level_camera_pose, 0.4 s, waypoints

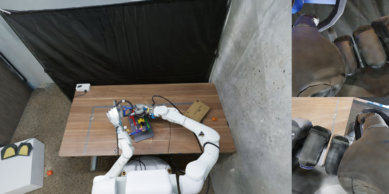R -145 1117 600, -83 30 -47, 24 -57 -79, 9, tips -37 -154 228, -36 -170 229, -13 -144 130, 6 -146 130, 25 -150 123. L -219 1025 640, -6 41 91, -67 -69 27, 24, tips -36 145 235, -35 176 234, -12 143 138, 9 144 134, 28 149 125. Camera 1391, -1 83 56, 100 2 0
R464779400417530453524443421009t500500500i500500500m500500500r500500500l500500500 L445756410494541591433431527024t500500500i500500500m500500500r500500500l500500500

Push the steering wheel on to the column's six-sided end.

R464779400417530453524443421000 L445755408494541591433431527029
